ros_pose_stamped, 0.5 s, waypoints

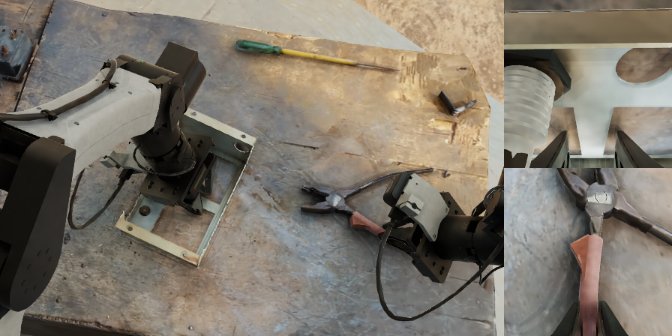R 287 -249 20, 35 57 -74, 86 -51 1, 12. L 342 18 14, -14 -31 -94, 91 -40 -1, 31. Camera 7 -12 759, 46 -6 -89, -2 -100 5
right_pose: {position: {x: 0.2867, y: -0.2490, z: 0.0201}, orientation: {x: -0.810, y: -0.464, z: -0.313, w: 0.174}}
right_gripper: {position: 0.0124}
left_pose: {position: {x: 0.3418, y: 0.0181, z: 0.0143}, orientation: {x: 0.825, y: 0.538, z: -0.148, w: 0.093}}
left_gripper: {position: 0.0308}

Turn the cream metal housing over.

right_pose: {position: {x: 0.2867, y: -0.2492, z: 0.0200}, orientation: {x: -0.811, y: -0.462, z: -0.311, w: 0.178}}
right_gripper: {position: 0.0000}
left_pose: {position: {x: 0.3426, y: 0.0224, z: 0.0144}, orientation: {x: 0.824, y: 0.540, z: -0.146, w: 0.091}}
left_gripper: {position: 0.0204}
